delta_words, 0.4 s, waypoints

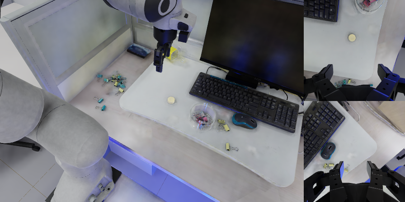R 436 409 321, -1 100 0, 24 0 -97, 46. L 40 451 566, -1 100 3, -34 3 -94, 85. Camera 735, 0 76 64, 100 0 0

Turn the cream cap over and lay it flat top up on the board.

R open 1 L right 6 down 3 away 2 tipnear 2 cw 2 tipright 1 open 1
